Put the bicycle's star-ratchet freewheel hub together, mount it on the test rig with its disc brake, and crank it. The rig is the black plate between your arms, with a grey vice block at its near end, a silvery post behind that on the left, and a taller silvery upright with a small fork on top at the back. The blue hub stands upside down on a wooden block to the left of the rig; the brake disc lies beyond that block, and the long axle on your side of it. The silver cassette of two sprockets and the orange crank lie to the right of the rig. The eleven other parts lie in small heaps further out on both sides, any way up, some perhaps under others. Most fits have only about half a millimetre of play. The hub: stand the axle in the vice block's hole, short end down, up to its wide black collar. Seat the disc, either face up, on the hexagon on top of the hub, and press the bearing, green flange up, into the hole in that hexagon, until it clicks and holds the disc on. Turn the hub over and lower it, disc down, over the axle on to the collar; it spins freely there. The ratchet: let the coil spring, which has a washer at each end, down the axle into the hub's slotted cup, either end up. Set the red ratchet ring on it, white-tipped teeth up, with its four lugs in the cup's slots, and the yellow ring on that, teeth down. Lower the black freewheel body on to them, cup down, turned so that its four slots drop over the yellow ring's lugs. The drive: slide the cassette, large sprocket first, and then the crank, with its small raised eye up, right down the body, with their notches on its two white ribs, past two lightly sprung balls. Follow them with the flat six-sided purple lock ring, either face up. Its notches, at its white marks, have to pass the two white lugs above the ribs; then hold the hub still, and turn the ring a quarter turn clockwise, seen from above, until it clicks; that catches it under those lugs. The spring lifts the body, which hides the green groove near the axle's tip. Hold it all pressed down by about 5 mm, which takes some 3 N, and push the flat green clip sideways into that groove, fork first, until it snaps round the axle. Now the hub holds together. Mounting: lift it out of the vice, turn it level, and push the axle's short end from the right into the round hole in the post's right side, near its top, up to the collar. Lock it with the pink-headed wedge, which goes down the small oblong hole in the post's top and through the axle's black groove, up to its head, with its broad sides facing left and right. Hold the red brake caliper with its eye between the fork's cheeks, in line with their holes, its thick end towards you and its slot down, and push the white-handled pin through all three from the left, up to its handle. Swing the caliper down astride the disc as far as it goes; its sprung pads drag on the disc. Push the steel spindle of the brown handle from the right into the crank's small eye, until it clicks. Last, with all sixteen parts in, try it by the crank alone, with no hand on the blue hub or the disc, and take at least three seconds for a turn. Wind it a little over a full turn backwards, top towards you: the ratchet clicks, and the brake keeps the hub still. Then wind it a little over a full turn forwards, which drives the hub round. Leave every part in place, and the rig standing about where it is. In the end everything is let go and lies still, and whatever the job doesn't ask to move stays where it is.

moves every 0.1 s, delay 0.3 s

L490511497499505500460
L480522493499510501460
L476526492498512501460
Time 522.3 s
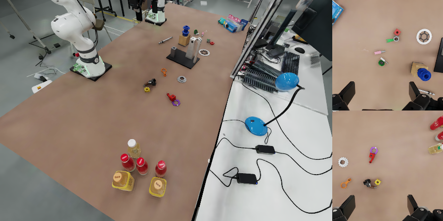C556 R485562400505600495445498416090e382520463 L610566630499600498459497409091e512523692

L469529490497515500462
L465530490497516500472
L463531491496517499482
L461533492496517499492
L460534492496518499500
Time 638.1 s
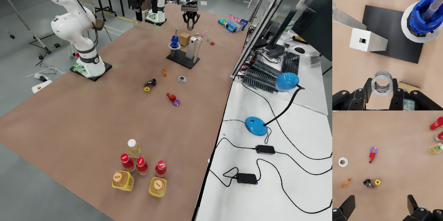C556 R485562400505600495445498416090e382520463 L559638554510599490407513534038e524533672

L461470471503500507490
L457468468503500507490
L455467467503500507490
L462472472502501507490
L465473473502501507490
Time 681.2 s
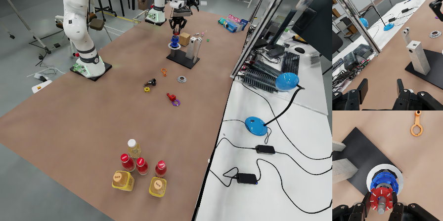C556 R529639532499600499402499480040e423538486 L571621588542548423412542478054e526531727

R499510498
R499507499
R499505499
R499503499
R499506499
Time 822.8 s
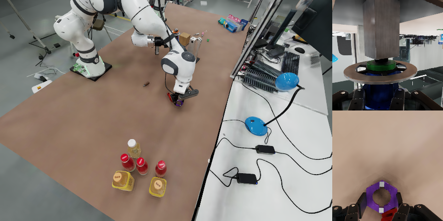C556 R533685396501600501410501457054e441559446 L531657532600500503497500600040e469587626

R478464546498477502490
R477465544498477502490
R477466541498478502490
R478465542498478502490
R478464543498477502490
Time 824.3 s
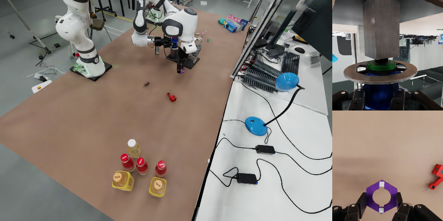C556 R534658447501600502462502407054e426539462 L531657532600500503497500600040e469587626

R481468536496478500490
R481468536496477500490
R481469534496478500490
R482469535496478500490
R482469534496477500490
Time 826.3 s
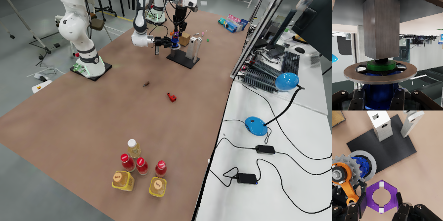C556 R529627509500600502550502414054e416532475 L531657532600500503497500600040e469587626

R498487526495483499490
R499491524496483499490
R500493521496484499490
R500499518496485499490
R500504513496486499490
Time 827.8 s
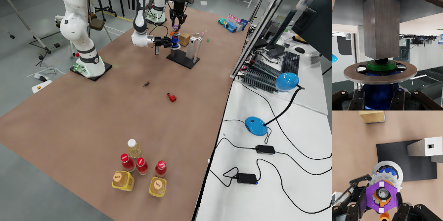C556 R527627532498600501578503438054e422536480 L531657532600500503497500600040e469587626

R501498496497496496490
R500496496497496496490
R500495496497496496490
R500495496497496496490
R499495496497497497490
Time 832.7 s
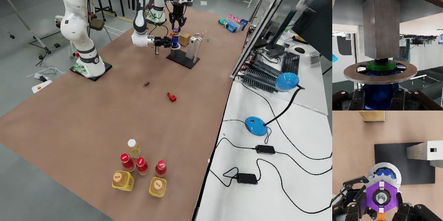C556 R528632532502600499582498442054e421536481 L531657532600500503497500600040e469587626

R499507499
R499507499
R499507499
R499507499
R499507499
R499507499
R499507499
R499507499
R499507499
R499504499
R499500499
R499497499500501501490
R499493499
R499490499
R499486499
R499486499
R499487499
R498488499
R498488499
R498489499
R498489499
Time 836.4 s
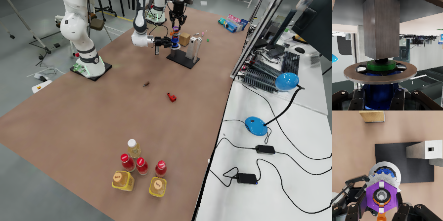C556 R527629532501600499581499441054e421536481 L531657532600500503497500600040e469587626

R500506500
R501506500
R501505501500501499490
R502505502500503499490
R503504502500501499490
R504504501
R504503500500498499490
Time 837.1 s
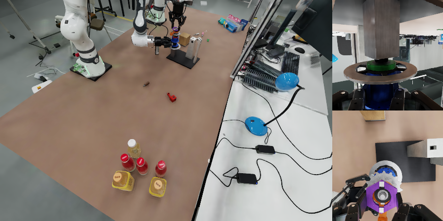C556 R527630531500600499581499441054e421536481 L531657532600500503497500600040e469587626

R505503499500497499490
R504504500500499499490
R502504500500501498490
R503504501500500498490
R505504501501498498490
R506504502501497498490
R507504502501496498490
R506506502500497498490
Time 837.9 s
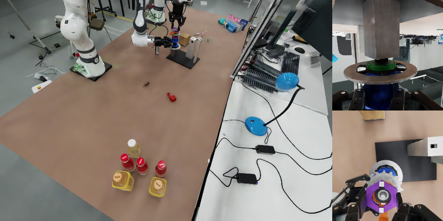C556 R526631531500600499580500440054e421536481 L531657532600500503497500600040e469587626

R505509502500497498490
R505511501
R504513501500498498490
R505512501
R505510501
R505508500
R505508500
R505507500
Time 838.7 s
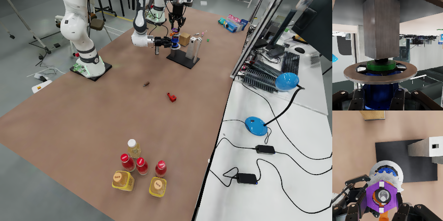C556 R526632532500600499580500440054e421536481 L531657532600500503497500600040e469587626

R504507500
R504507500
R503507499
R503507499
R503507499
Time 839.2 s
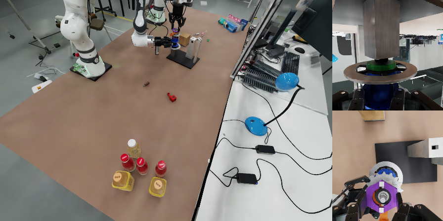C556 R527632532500600499580499440054e421536481 L531657532600500503497500600040e469587626

R503507499
R503507499
R503507499
R503507499
R503507499
R503504499
R503500499
R503497499
R503493499
R503490499
R503486499500499499490
R503486499
R502487499
R501489499
R501490498
R501491498
R501491498
R501491498
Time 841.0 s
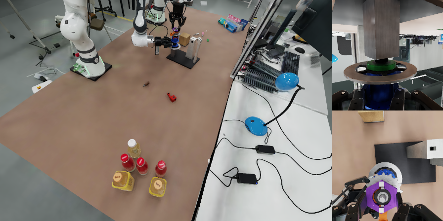C556 R527631532501600500580499440054e421536481 L531657532600500503497500600040e469587626

R500493498
R499495498
R498497499
R498498499
hold
hold
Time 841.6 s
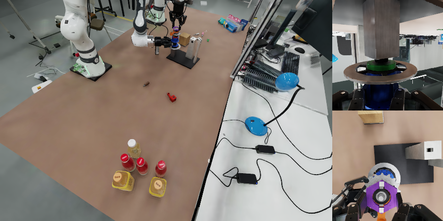C556 R528629532502600500580498441054e421535480 L531657532600500503497500600040e469587626

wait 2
R499502501
R499503501500499501490
R499503501
R500503501
R501502501
R501502502
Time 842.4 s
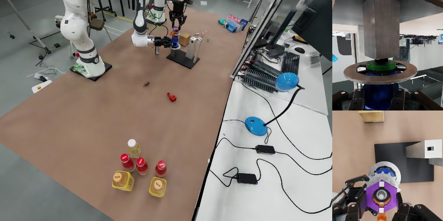C556 R527629531501600499581499441054e420535480 L531657532600500503497500600040e469587626

R501503502
R501504502
R501505502
R501506502
R501506503500503500490
R500505504500505499490
R501504503500503499490
R502503502500500499490
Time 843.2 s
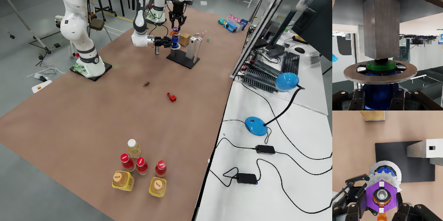C556 R527630531500600499581499441054e421535480 L531657532600500503497500600040e469587626

R503503500500497499490
R503504499500494499490
R502504499500497499490
R501504499500502499490
R500504500500506499490
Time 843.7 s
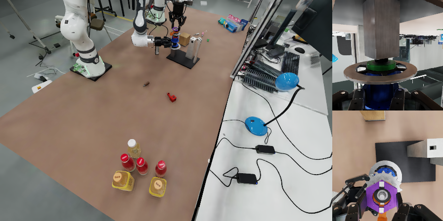C556 R527630531500600499582499442054e421536481 L531657532600500503497500600040e469587626

R499504500500508499490
R501504501500505499490
R502504502500501499490
R504504502500498499490
R506504503500495499490
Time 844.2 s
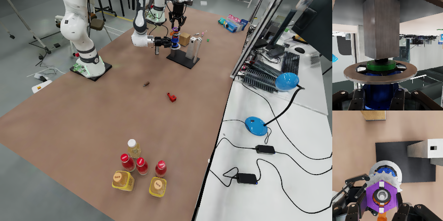C556 R527631531500600499581499442054e421536481 L531657532600500503497500600040e469587626

R505506502500497499490
R504509502500499499490
R503511501500502499490
R502513501500503499490
R502512501500503499490
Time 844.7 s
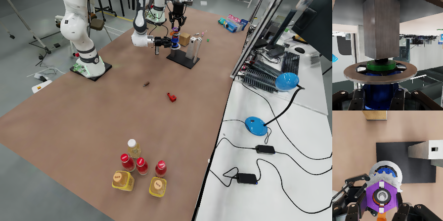C556 R527631531500600499583500444054e421536481 L531657532600500503497500600040e469587626

R502510501500503498490
R502509501500503498490
R502509501500503498490
R502509501500503498490
R502509501500503498490
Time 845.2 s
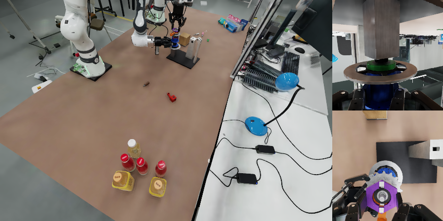C556 R527632531499600499583500444054e422536481 L531657532600500503497500600040e469587626

R501508500
R501506500
R501503500
hold
hold
hold
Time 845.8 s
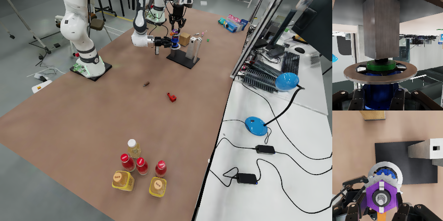C556 R527634532500600500581500441054e422536481 L531657532600500503497500600040e469587626

hold
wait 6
R500497501500508500490
R500495501501517499490
R499495501501523499490
R499496501500526499490
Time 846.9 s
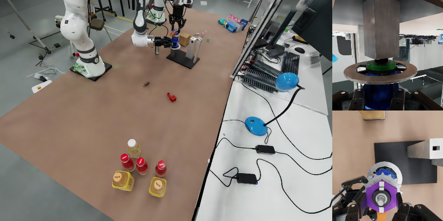C556 R527635531501600499581499441054e422536481 L531657532600500503497500600040e469587626

R499497501501527500490
R499497501501528500490
R499497501501528500490
R499497501501529500490
R499497501501529500490
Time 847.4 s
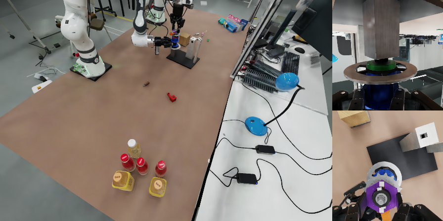C556 R527634532501600498561498420054e422536481 L531657532600500503497500600040e469587626

R499498501501529500490
R499498501502529500490
R499498501502528500490
R499498501502529500490
R499498501502529500490
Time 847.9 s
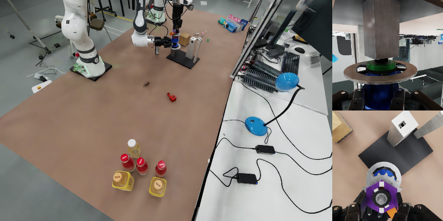C556 R527634532501600497529497404054e421536482 L531657532600500503497500600040e469587626

R499498501502529501490
R499498501503529501490
R499498502503529501490
R499498502503529501490
R499498502502529501490
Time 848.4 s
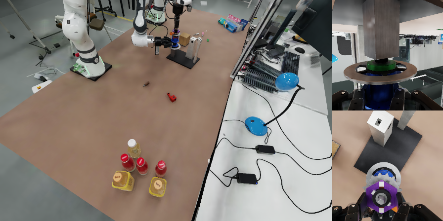C556 R527634532502600496493497400054e421536484 L531657532600500503497500600040e469587626

R499498502502529501490
R499498502502529501490
R499498502503529502490
R499498501503521502490
R498498501502513502490
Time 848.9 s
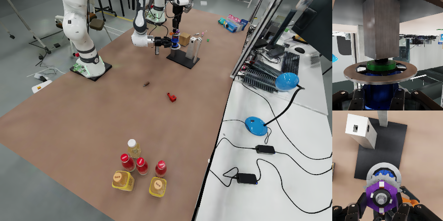C556 R527634533502600496459497409054e420536485 L531657532600500503497500600040e469587626

R498498501502507502490
R498498501502504502490
R498498501502502502490
R498498501502502502490
R498498501502501502490
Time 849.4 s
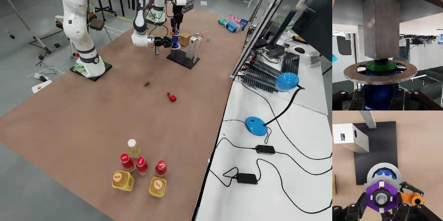C556 R527634533502600497441498419054e420536485 L531657532600500503497500600040e469587626

R498498501
R498498501
R498499501
R498499501
R498500501
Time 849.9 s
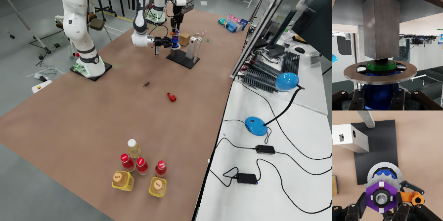C556 R527634533501600498439500421054e420536485 L531657532600500503497500600040e469587626

R498501500
R498501500
R498501500
R498501500
hold
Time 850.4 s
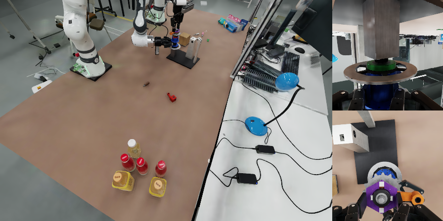C556 R527633533501600499439499421054e420536485 L531657532600500503497500600040e469587626

R499501500500500501515 L500501500501500500524
R499501500500500501515 L500501500501500500524
R499501500500500501515 L500501500501500500524
R501501500500500500508 L502497499500500499516
R503501499 L504493496499500500507
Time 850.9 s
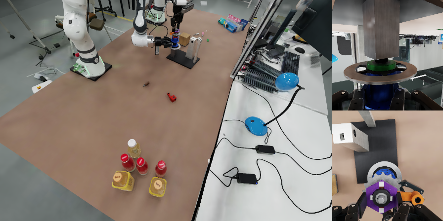C556 R527633533500600499440499420057e420536485 L530658532600501504496500600044e469587626

R503501499 L504493496
R503501499 L504493497
R503500499 L504493499
R503500499 L503494500
R503500499 L501495500
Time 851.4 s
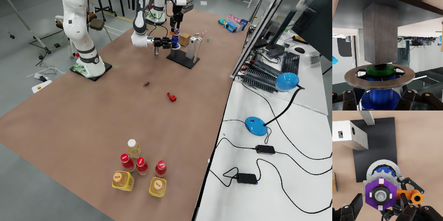C556 R526633533499600499440499420069e420536485 L530659532600501503497500600063e469588626

R503500499 L500496501
R503500499 L499497501
R502490499 L484498501501500500484
R501479499 L469498501500500501484
R499470498 L455497502500500501487
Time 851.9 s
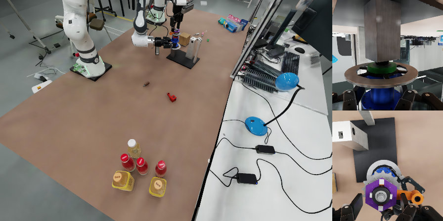C556 R526633533499600499440499420069e420536485 L531658532600501504496500600063e469587626

R496473497 L459497503
R487474485 L467497512498499502500
R478476474 L478499521495498504500
R474478468 L486500526494498506500
R467485461 L495498532493498507500
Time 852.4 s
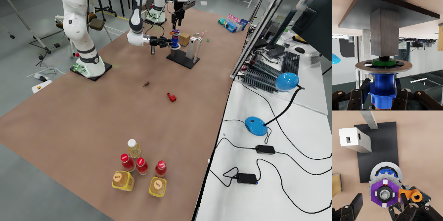C556 R528627533501600499440500420069e419535485 L521658531600504502498501600047e465587627

R461491458 L501496535492498507500
R457496456 L505497537492499508500
R456499455 L508498540492499509500
R457500455 L510499543492499510500
R461500459 L511499542492499510500
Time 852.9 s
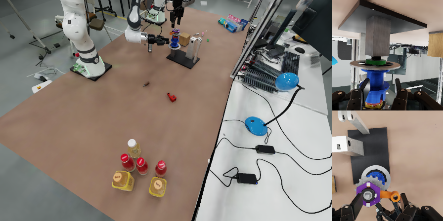C556 R524621522500600498440499420069e413531481 L517658537599510504495508600047e464580629

R461501460 L513499543491499511500
R461501460 L515499544491499511500
R462501461 L515499544491499511500
R462501460 L517499545491498512500
R462500459 L518499545490498512500
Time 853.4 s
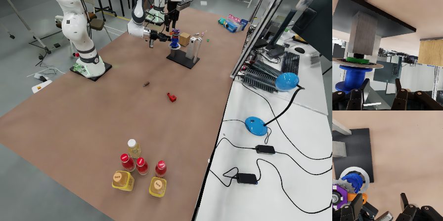C556 R514621506498600497440497420069e402525475 L521658547598521504492516598047e467566634

R462501459 L519499545490498512500
R461501459 L522498545490497513500
R461501459 L525498545490497513500
R462501460 L527497543489497513500
R462501460 L531496543488497513500
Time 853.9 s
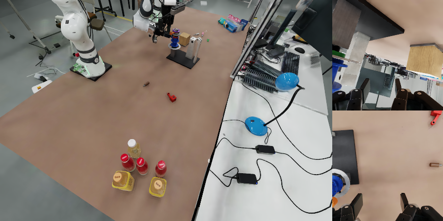C556 R504621491498600497440497420069e391522471 L529659558594534505486525596047e474552641

R463501461 L534496543488497513500
R463502461 L535496542488496513500
R471502474 L535496542488496513500
R479502486 L535496542488495513500
R487502496 L530496538490496511500
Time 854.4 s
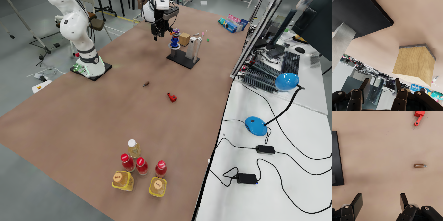C556 R494621475497600498440497420069e380520468 L540660570586550505475533591047e484540650

R491502500 L530497538490496511500
R493503500 L530497537490495512500
R495502500 L523498532491496510500
R497501500 L524498532491495510500
L526498533491495510500
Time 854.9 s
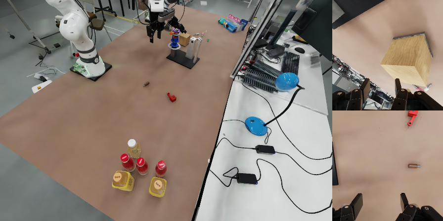C556 R489621470499600499440499420069e374520467 L555660581577564505462539584047e494532661

L519499528493496508500
R502499499 L523500530494496509500
R502500499 L525501531494495510500
R502500499 L521501527495496509500
R502500499 L524503529495495511500
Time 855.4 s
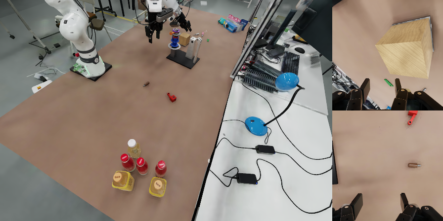C556 R488622470500600499440499420069e372520467 L566660590567574504449542576047e500528669

R502500499 L526505529495494512500
R502500499 L524506528495494512500
R502500499 L528509528495493513500
L529511527495492513500
L532514526495491514500
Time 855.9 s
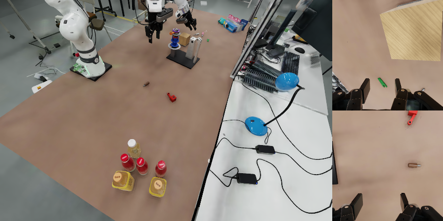C556 R488622470500600499440499420069e372520467 L578660598557582502439540568047e505526673

L522513519497494510500
L524517517498494510500e518507495
L526520514498494511500
L528521511498493511500
L535523511498492512500
